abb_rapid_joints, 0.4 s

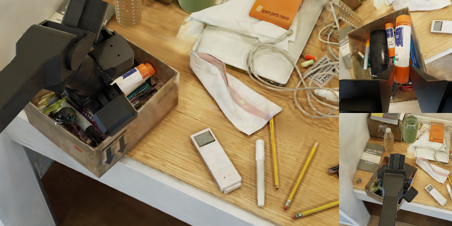R joints 12 107 89 -47 3 36, 443 82 156, 43 4 -90, -37 -90 -21, 21. Camera 15 -312 932, 48 29 -83, 52 -85 0
MoveAbsJ [11.5,107.0,89.4,-47.2,2.8,35.7], vmax, fine, tool0;
g_MoveTo 21.2;

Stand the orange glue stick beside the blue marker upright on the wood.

MoveAbsJ [11.4,106.6,89.2,-46.9,2.4,36.1], vmax, fine, tool0;
g_MoveTo 10.2;
